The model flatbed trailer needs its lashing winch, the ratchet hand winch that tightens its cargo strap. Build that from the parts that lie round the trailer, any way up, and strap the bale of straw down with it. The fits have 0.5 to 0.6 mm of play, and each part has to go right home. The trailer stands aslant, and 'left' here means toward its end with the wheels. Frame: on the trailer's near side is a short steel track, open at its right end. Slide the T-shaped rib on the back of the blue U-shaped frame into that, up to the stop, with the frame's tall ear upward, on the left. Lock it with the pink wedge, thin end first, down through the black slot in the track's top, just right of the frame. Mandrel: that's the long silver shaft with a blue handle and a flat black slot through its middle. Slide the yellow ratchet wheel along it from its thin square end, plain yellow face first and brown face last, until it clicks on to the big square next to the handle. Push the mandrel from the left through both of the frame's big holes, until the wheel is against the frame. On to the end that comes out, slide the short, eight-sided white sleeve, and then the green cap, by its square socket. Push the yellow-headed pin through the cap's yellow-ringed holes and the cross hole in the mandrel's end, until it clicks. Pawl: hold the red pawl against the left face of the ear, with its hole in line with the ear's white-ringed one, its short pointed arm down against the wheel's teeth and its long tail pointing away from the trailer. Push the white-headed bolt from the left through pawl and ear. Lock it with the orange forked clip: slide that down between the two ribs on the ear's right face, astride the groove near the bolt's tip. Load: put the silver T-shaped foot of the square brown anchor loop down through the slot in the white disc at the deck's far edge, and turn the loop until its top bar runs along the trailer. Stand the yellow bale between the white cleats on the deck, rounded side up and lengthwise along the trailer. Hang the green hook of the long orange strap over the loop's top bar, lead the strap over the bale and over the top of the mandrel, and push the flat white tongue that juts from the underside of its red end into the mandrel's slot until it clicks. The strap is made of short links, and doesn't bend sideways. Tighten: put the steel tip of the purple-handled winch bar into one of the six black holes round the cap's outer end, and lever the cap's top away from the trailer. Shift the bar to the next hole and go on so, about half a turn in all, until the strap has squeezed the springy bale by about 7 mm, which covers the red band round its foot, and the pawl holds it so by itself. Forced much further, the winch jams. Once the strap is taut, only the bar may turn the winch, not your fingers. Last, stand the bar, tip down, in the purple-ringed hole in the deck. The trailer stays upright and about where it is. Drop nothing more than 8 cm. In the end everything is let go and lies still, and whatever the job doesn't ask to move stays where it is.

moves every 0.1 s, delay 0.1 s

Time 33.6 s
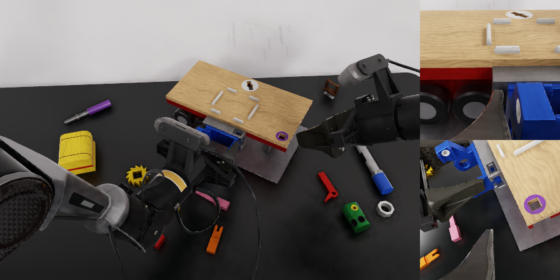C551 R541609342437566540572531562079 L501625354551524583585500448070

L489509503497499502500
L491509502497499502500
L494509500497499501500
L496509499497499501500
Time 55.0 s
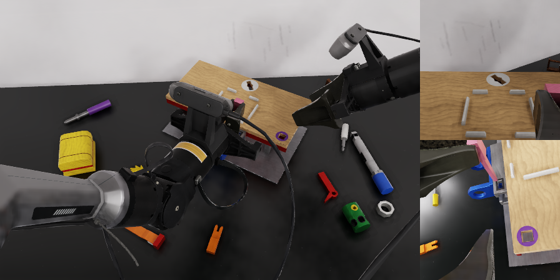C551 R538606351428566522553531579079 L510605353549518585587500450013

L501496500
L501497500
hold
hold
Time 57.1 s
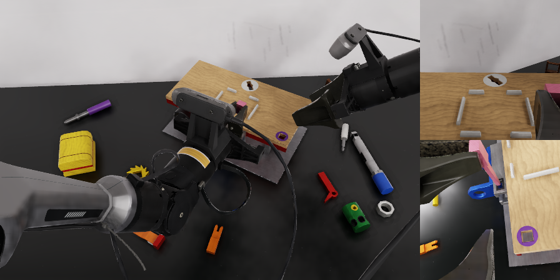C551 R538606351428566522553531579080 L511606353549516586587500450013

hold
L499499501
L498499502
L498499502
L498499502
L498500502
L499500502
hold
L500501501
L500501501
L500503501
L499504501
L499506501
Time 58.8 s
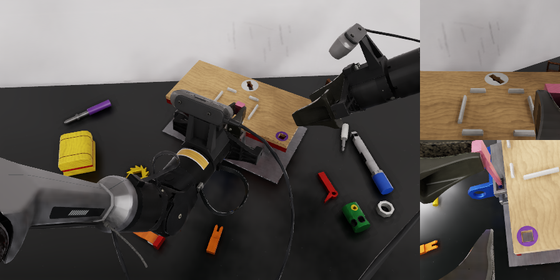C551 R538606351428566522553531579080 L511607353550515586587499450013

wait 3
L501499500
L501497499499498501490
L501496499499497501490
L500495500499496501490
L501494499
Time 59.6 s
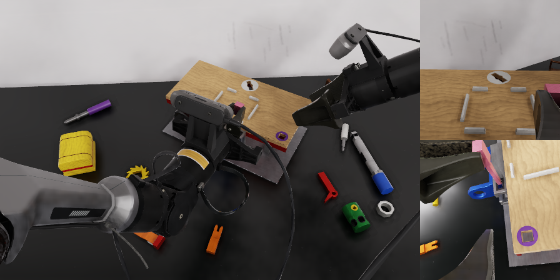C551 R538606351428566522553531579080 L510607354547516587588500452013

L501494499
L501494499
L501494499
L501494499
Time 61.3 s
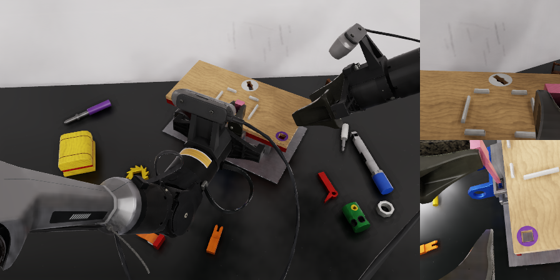C551 R538606351428566522553531579080 L511606353546516587589499454013

L498512501499500501490
L498514501
L498517501
L498518501498500502490
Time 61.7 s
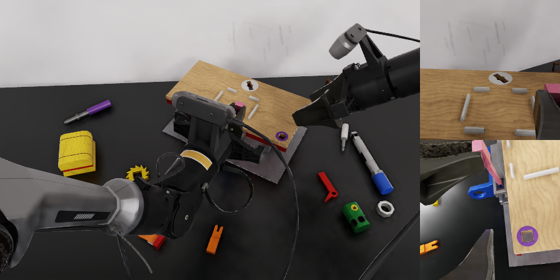C551 R538606351428566522553531579080 L511607354546515588589499454013

L500500500500500500490
hold
L499502501
L500502500
L501500499
L501498499
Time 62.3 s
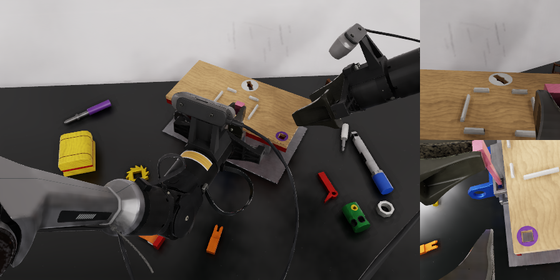C551 R538606351428566522553531579080 L511607354546514588589499454013

L501497499
L501495499
L501496499
L501498500
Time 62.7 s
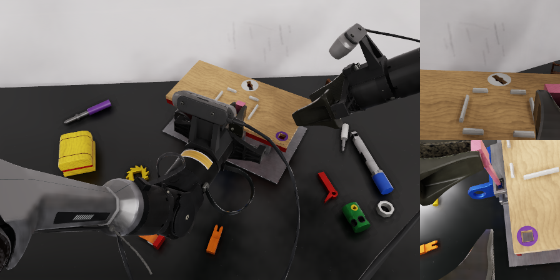C551 R538606351428566522553531579080 L511606353546515588589499454013

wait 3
L500501500
L499503501
L499504501
L498505501
L497507502
L497509502
L497512502
L497514501
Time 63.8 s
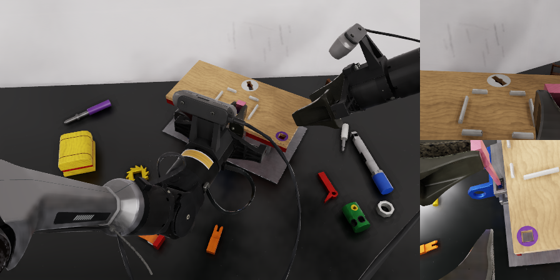C551 R538606351428566522553531579080 L511606353546515588589499454013

L497512500
L498514500
L498516500500501502490
L498517500
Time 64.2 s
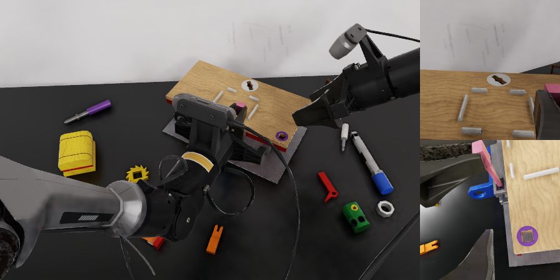C551 R538606351428566522553531579080 L511607353546513588589499454013

L500500500500500500490
L500500500500500500490
L500502500
L499502501
L498500501
L497499502499500502490
L496497502
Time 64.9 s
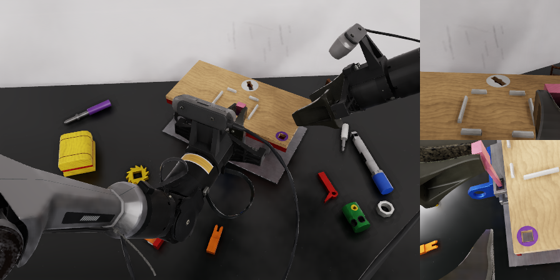C551 R538606351428566522553531579080 L511607353547513588588499453013

L496495502
L496496502
L496498502
L496500502
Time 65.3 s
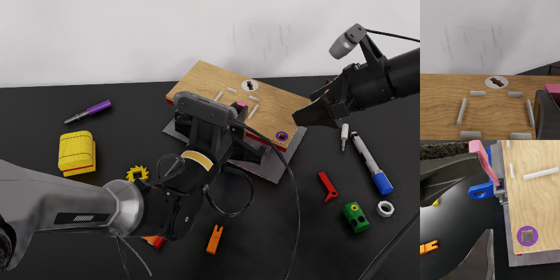C551 R538606351428566522552531579080 L511606353547514587588500452013

L497500502
L497500502
L497500502
L497500501
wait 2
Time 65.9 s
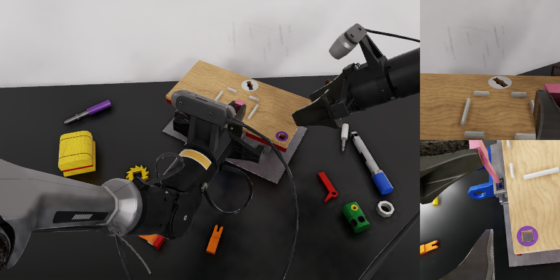C551 R538606351428566522552531579080 L511605353546513588588500453013

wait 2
L501501498
L501500497499501501490
L501500498
hold
L500502499
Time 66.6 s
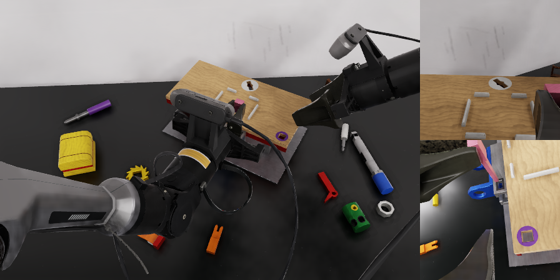C551 R538606351428566522552531579080 L510605353547514587588500453013

L501501499
hold
hold
hold
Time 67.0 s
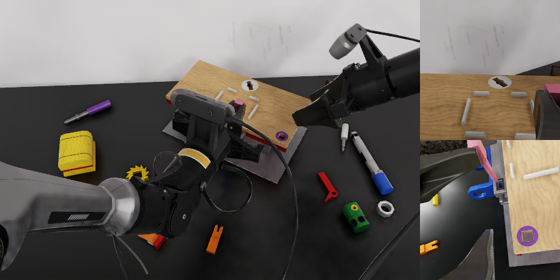C551 R538606351428566522552531579080 L510605353547515587588500453013

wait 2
L500501501
L499502502
L499504501
L500506501
L500507501
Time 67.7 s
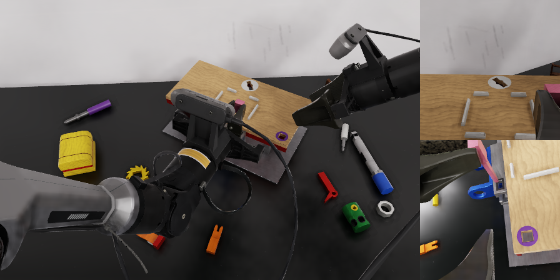C551 R538606351428566522552531579080 L511605353547514587588501452013

L500509501
L500511501
L500513502
L500511501
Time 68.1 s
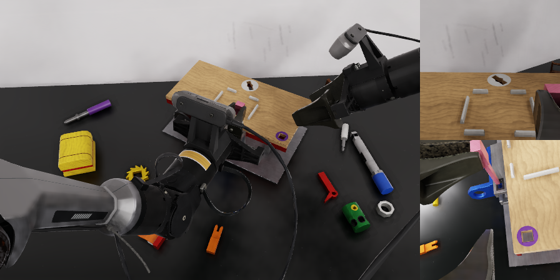C551 R538606351428566522552531579080 L511606353547514587588501452013

L499513501
L499515500
L499516500
L499516500
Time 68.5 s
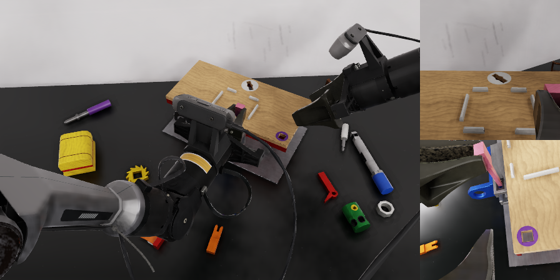C551 R538606351428566522552531579080 L511608353547513587588501452013

L499517500
L499516500
L499516500
L499516500
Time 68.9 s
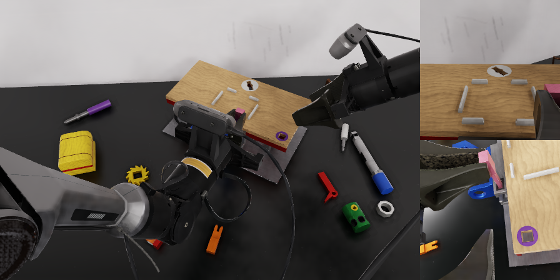C551 R538606351428566522552531579080 L511611353547514587588501452013

L499515500
L499515500
L499515500
L499514500
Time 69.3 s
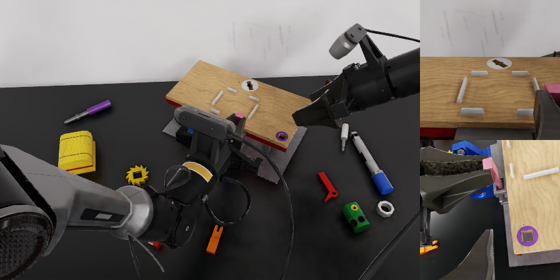C551 R538606351428566522552531579080 L511614353547514587588501452013

L499514500
L499514500
L499512500
L498509500
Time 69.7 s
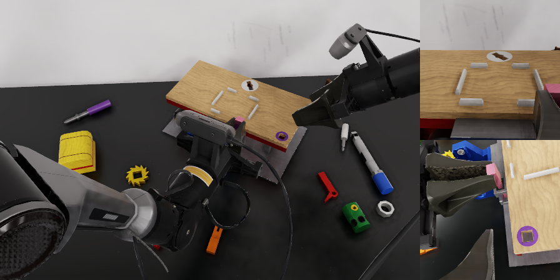C551 R538606351428566522552531579080 L511616353547514587588501452013

L499508500
L499508500
L499507500
L499507500
L499507500
